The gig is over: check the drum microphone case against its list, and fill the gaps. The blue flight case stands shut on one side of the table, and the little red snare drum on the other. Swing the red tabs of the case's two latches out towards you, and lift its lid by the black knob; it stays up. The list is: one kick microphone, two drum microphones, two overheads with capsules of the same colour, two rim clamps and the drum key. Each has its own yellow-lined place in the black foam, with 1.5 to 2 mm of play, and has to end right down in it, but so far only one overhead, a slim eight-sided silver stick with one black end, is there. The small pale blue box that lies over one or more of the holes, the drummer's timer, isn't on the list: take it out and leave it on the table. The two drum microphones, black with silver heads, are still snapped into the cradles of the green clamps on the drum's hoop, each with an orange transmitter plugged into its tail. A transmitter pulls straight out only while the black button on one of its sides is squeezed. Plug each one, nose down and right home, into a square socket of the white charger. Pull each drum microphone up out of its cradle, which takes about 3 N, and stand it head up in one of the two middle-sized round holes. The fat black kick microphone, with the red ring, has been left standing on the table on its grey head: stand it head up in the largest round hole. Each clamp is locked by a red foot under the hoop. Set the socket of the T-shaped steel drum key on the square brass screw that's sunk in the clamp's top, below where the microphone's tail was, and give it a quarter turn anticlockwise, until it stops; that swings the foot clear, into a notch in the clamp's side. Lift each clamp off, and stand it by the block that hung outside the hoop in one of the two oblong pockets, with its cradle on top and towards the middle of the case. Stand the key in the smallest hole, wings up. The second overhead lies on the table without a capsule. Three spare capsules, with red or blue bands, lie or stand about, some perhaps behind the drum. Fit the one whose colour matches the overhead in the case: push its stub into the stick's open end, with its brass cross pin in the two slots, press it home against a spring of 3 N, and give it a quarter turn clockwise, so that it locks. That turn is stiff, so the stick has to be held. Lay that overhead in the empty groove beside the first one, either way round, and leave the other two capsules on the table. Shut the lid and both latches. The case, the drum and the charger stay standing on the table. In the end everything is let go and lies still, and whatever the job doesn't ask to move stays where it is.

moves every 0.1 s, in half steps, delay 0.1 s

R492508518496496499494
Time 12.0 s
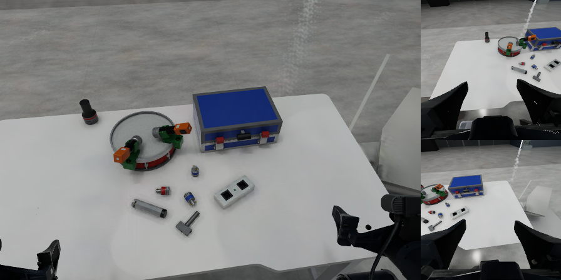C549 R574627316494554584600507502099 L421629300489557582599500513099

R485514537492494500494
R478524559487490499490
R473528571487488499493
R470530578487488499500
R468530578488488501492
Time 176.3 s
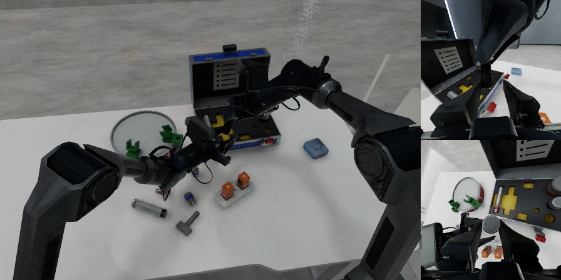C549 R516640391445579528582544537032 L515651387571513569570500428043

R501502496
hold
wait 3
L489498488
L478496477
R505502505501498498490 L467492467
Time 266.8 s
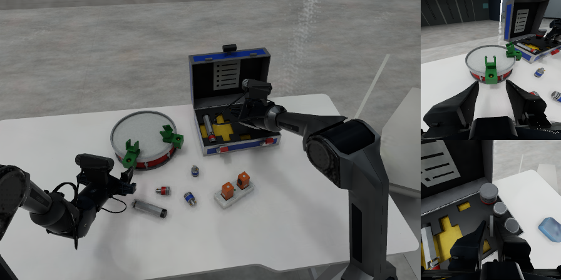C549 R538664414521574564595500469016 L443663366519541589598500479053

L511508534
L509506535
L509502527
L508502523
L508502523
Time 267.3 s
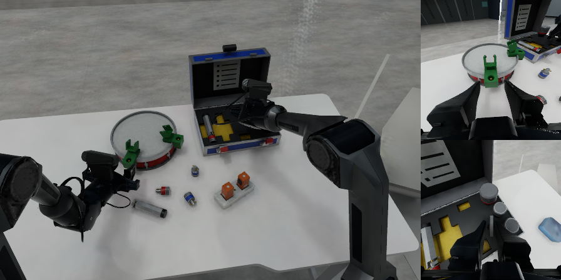C549 R538664414521574564595500469016 L444666371520542589598500478048

L506500525
L506500523
L504498517
L504500515
L504500515
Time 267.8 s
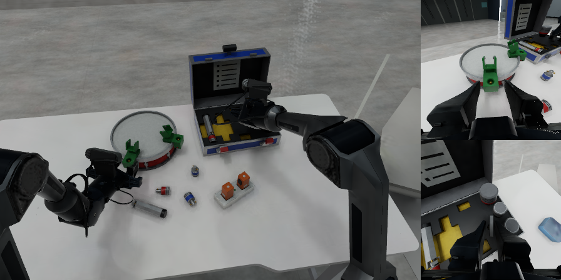C549 R538664414521574564595500469016 L445667374520542589597500478048

L503498514
L502496510
L502496508502502500460
L501498506500502500460
L501498506500500500467
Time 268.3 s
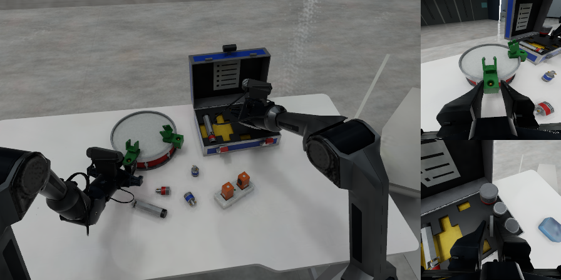C549 R538664414521574564595500469016 L445667375520541589597500477032

L501496506500500498469
L501498506500500500469
L501498506500500500469
L501498506
L500498506
L500498506
L500498506
L501498506
L501498506
L501496506
L500498506
L500494506
L500490506
L500482506
L500472506
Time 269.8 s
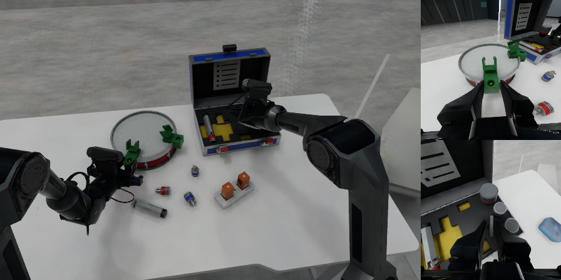C549 R538664414521574564595500469016 L446667375521542588597500477032

L501460504
L501448504
L501452504506500499490
L501458504
L501468504
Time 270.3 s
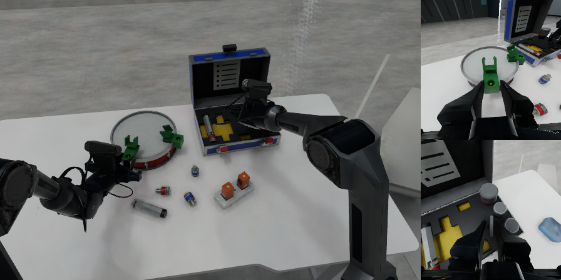C549 R538664414521574564595500469016 L445662375520544588597500477032

L501476504
L501480504
L501482504
L501482504
L501482504
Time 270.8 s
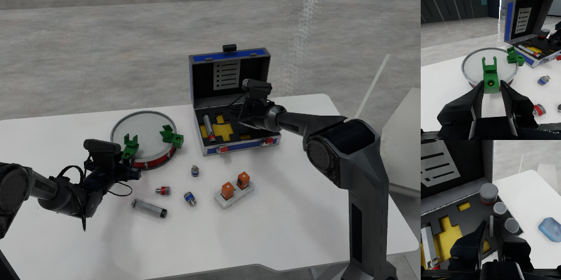C549 R538664414521574564595500469016 L445661375520543588597500477032

L501484504
L501490504
L500494502
hold
hold
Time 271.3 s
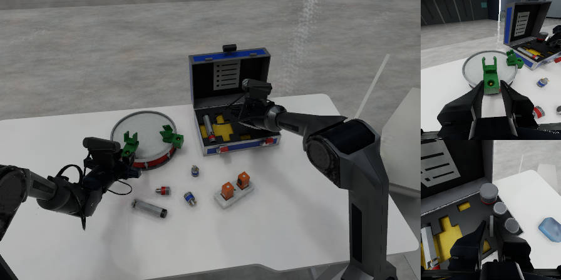C549 R538664414521574564595500469016 L446659376521542589597500477032

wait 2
R499494494 L506496500502508501490
R498488490 L513494501503514505490
R495474479 L527490499507526511490
R492466467 L536486497508536515490
R488464460495496495500 L542484495508542516490
R485466458492492494500 L546484494509544518490
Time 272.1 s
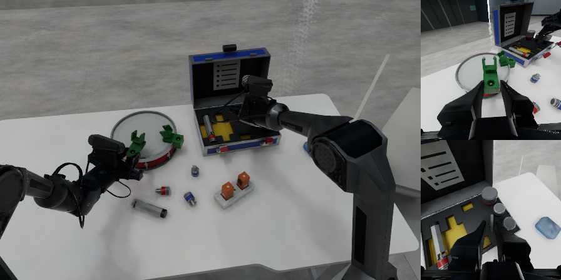C549 R537658411520573565595501470015 L451657375532540586592507462032

R479478460487482489500 L546488492509542518490
R476488463481472484500 L543490491507542519490
R470494464479464483506 L541492491507542519490
R467496467479460483506 L541492491507542521490
R463492470481458484505 L541492491507542521490
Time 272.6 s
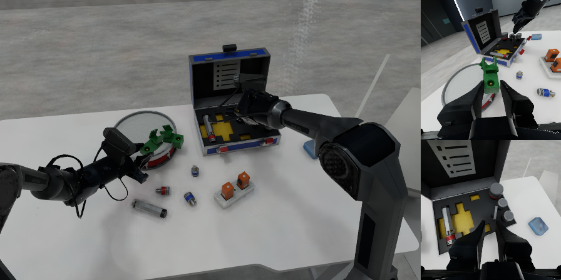C549 R531653404514579560599491489021 L462653374556539573571522433032

R464490472481458484500 L539494492505542521490
R464490472482456486500 L539494492505542521490
R464490472484456487500 L541496491505542521490
R464492472485454489505 L533500492504534517490
R462492473485454489505 L525506494502526514490
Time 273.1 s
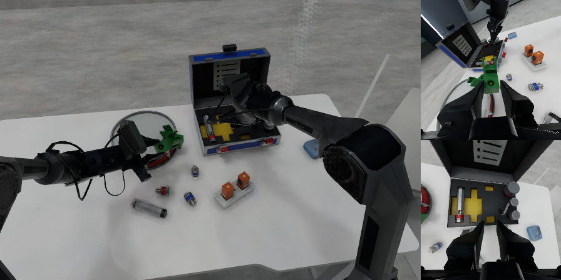C549 R525651399504585553596482522025 L471649373571543557544536418032

R462490473487454491505 L513512495498514509490
R462490473487454491500 L508514498495506503490
R464490472490452492500 L502516500
R464490472490452494500 L500514500
R464490474493452496500 L500514500
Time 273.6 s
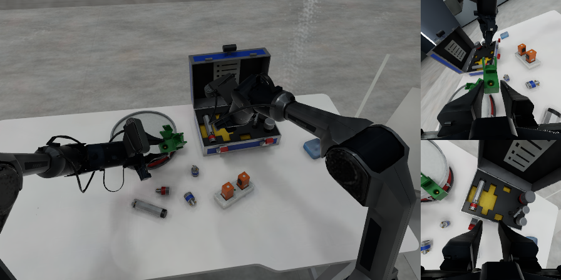C549 R518649394494589545584480550029 L473649372573545552537538415032

R467490475493452498500 L500514502
R467490475496452499507 L500512502
R464490474496452499507 L500506502
R465488476498452500505
R467488475498452500500
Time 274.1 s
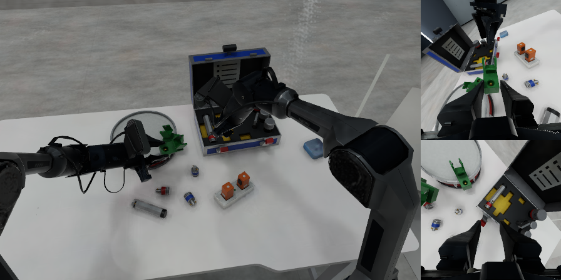C549 R511647389480591537561482577036 L473650372573546551537536415032

R467488475499452502500
R469488477501452504500
R469488477501454504505
R470488479503454505505
R470488479504454507500
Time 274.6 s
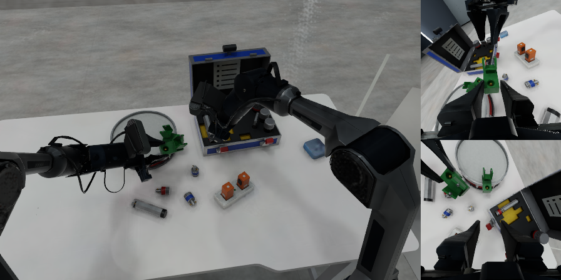C549 R503645384466590526528483594042 L473650372573546551537536415032

R469490477506454507500
R467488477506454509500
R467488477506454509500
R467488477509454510506
R470490479509454512506
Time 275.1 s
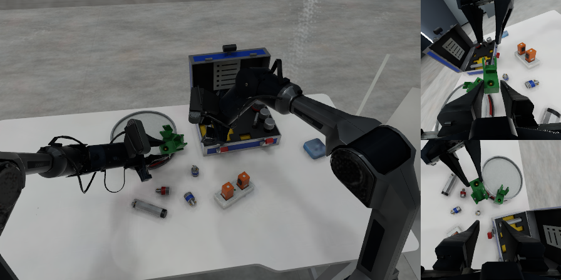C549 R497642379453587517496479598045 L473650372573546551537536415032

R470494479509456512505
R474496480509462510500
R480500485506470509500
R482502488504476507500
R485504489502480508500
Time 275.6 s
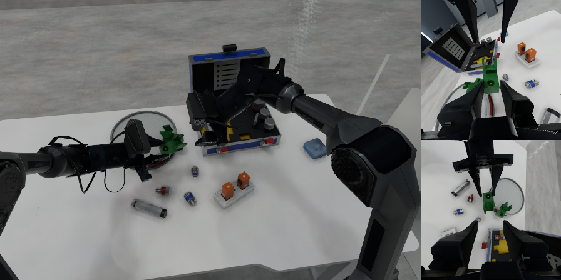C549 R492639376444582511474470592050 L473650372573546551537536415032

R485504489502480508500
R487506491502482508500
R487506491501484506500
R488506493501486506500
R492508494499492502500
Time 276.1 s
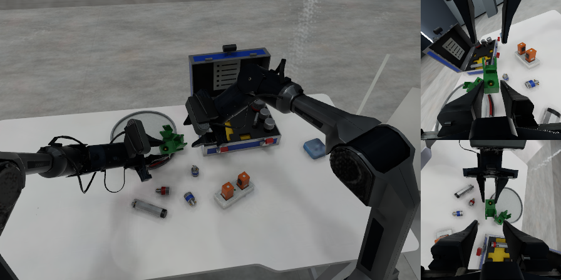C549 R489638374438578506463464586050 L473650372572546551537536415032

R495508497
R498510499
R498510499
R498510499
R498510499
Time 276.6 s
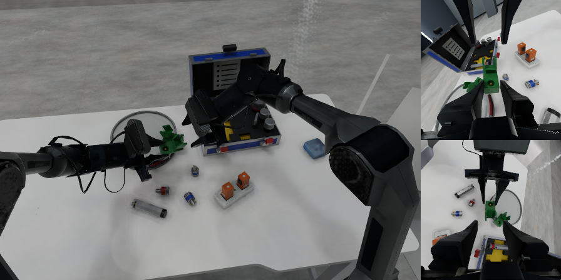C549 R489638374438578506461463585050 L473650372572546551537536415032

R500508498
R500504498
hold
hold
hold
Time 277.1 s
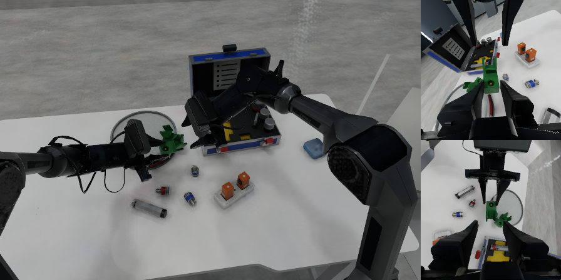C549 R488639373438578504461464585050 L473650372572546551537536415032

R492506502
R484512500
R476518502500500500494
R472520503502500500494
R470518506
R477510506
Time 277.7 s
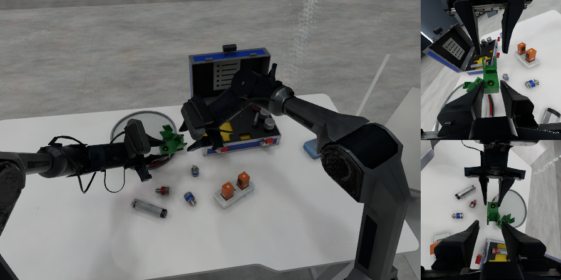C549 R485643373439579502460467586044 L473650372572546551537536415032

R481508507
R483508506
R483508506
R483508504
R485504504
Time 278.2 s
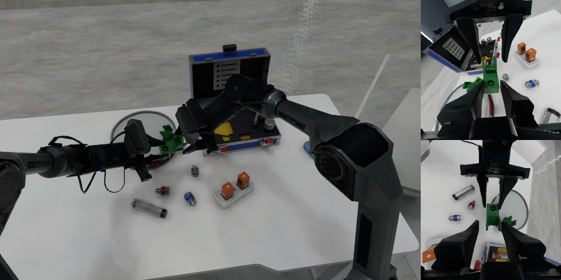C549 R483646374439579503460467586044 L473650372572546551537536415032

R487502505
R487502505
R489500505
R491496504
R490494502503500503460
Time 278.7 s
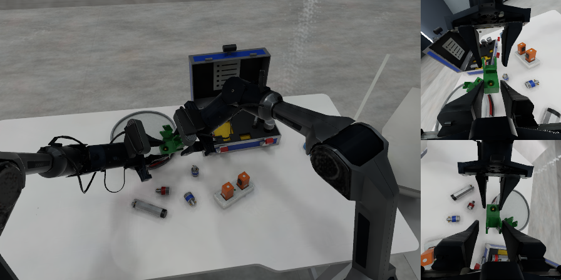C549 R482648374439579503461467586044 L473650372572546551537536415032

R493494504503500503460
R494496500502500501471
R493496498502500501472
R493496498502500501472
R493498498
R493498498
R495498497
R495498497
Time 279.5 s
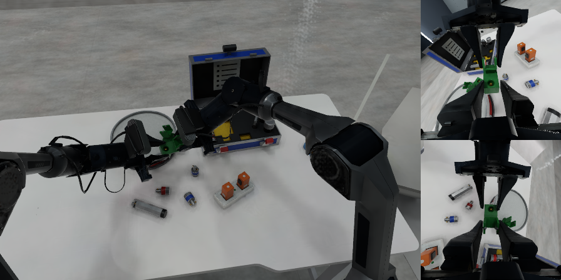C549 R482647375438579504461465585028 L473650372572546551537537415032

R497498497
R499498496
R499498496
hold
hold
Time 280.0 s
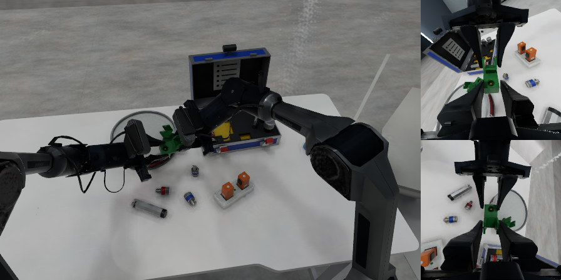C549 R481647375438578505462464585028 L473650372572546551537537415032

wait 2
L500500498500500498520
L500500500500500498520
L500500500500500500516
R506498509 L501500498505504503500
R512498514 L501502498505504505500
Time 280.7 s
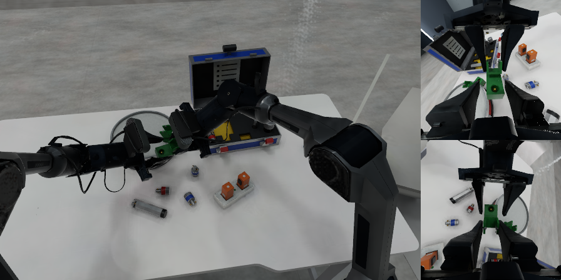C549 R479647372438578503460465585028 L473650372572546552540534415050

R512498514 L501500498505504505500
R509498510
R506498507
hold
hold
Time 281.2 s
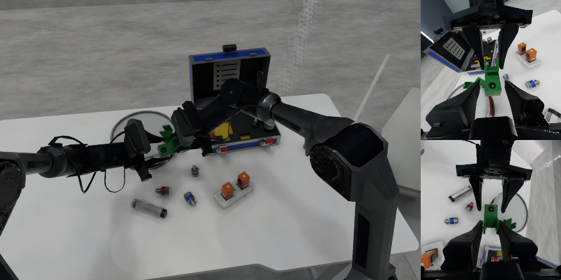C549 R481647374438578504461465585028 L473650372572546552538536415050

hold
hold
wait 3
L485494491
L471486483
R503500503498502499490 L463480476
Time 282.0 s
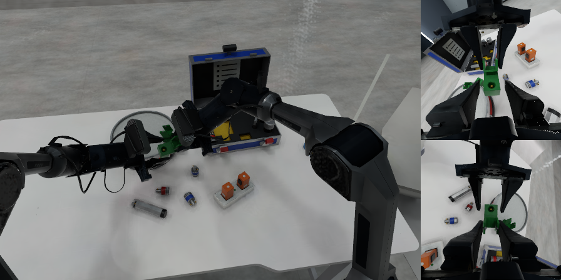C549 R481647374438578504461465585028 L472650372572546551537537415050

R508498508498506499490 L462478473
R518494520495518497490 L463478470
R526490528495528495490 L463478470
R533488539493538496490 L476484479
R537486546493544496490 L488492486
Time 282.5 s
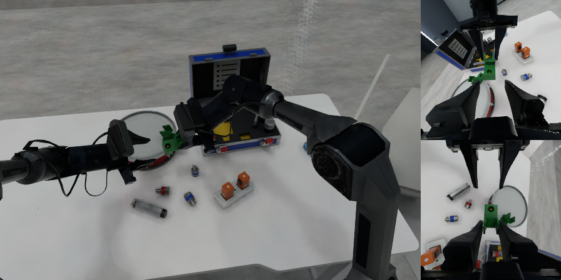C549 R484646377441581509471469591028 L464645367572546552537538415050

R538488552493548496490 L498498492
R539492554495550495490 L499500494
R539494554495550497490 L499500496
R539496554496550499490 L499498496
R539496554496552501490
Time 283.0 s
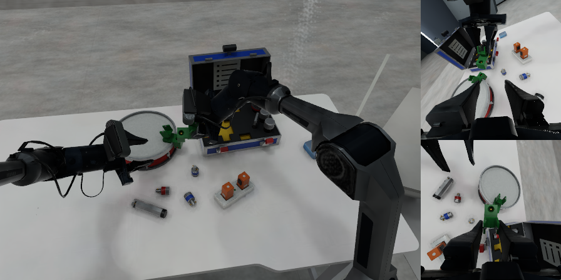C549 R493646386451584521501476597028 L464645366572546551537537415050

R539498554496552501490
R539500554496550501490
R539502554499550502490
R537506557499550504490
R537510557499550504490
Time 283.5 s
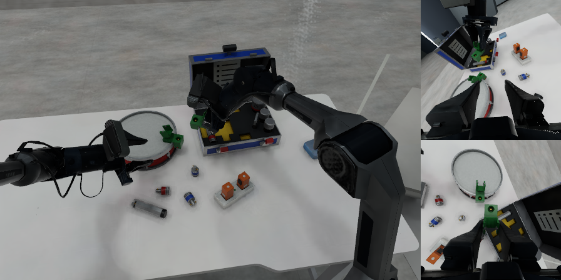C549 R501645396461586534535479592028 L464645366573546551537537415050

R539510556499550504490
R539510556501550506490
R539508556502550508490
R537508557504548509490
R537510557504548509490
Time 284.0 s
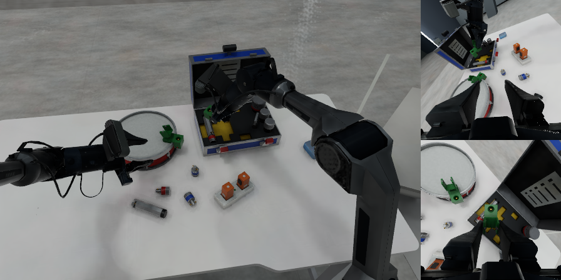C549 R509647404472586543562482576028 L464645366573546551537537415050

R539510556506548509490
R539512556507548511490
R539512556507548513490
R540516558509546512490
R540518558509546512490
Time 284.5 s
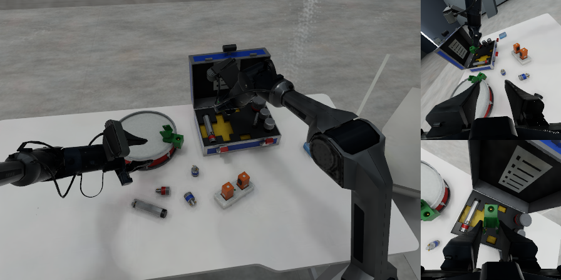C549 R519650415486584553587486546028 L464645366573546551537537415050

R534524553509540512490
R526526545509532510490
R518526537508524508490
R509524527505514505490
R503522518505508503490
